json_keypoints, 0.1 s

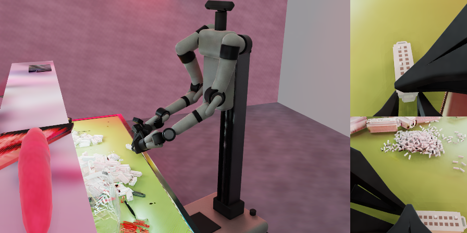R 485 -141 33, 87 24 -43, 26 -96 -2, 0. L 487 -128 15, 9 -85 -52, -100 -9 -2, 16. Base. Camera 1371 1380 825, -57 -75 -34, -80 61 0
{"right": {"points": [381.4, -170.5, 84.5, 482.8, -131.5, 32.7, 488.1, -150.8, 32.4]}, "left": {"points": [476.7, -26.2, 77.4, 469.5, -129.8, 14.7, 505.3, -126.4, 15.3]}, "base": [0.0, 0.0, 0.000]}

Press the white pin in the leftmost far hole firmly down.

{"right": {"points": [387.2, -179.8, 90.8, 489.4, -140.8, 40.5, 494.8, -160.1, 40.4]}, "left": {"points": [475.4, -27.1, 76.0, 470.0, -130.0, 13.0, 499.0, -127.5, 13.1]}}
